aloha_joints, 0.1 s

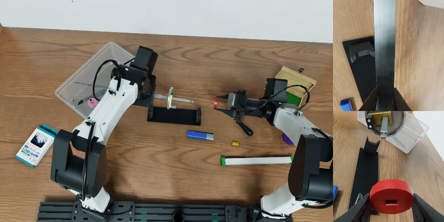R joints -4 100 54 -15 -67 -83, 357 -121 156, 26 91 -33, 91 -12 39, 38. L joints -19 100 81 -52 0 -99, 378 124 164, 32 -10 -94, 93 -14 34, 14. Camera -23 57 933, 41 0 -91, 4 -100 2
[-0.335, 1.749, 1.419, -0.902, 0.002, -1.733, 0.15, -0.065, 1.748, 0.940, -0.254, -1.173, -1.443, 0.41]

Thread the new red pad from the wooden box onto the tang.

[-0.335, 1.749, 1.419, -0.902, 0.002, -1.733, 0.00, 0.000, 1.698, 0.858, -0.077, -1.242, -1.245, 0.27]
